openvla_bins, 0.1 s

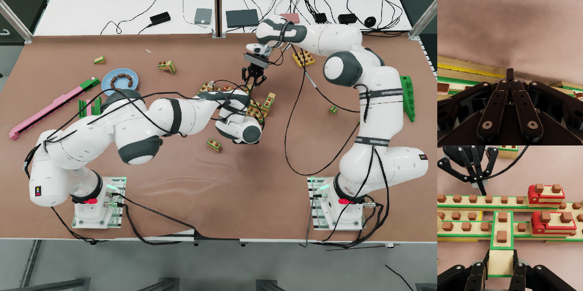R 156 -299 1279, -32 83 45, -87 -44 20, 32. L 126 -142 1237, 1 -28 96, -100 -1 1, 0. Camera 1087, -2 -42 -91

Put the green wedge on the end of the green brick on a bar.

127 130 127 128 130 134 1 128 128 128 128 128 128 0
